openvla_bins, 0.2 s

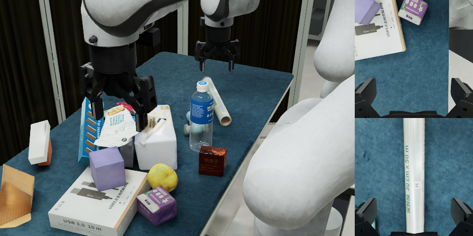R 129 -160 1447, 0 87 49, 99 -6 11, 85. L -104 6 791, 1 87 49, 88 22 -42, 85. Camera 703, 0 -87 -49

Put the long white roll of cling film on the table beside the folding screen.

done
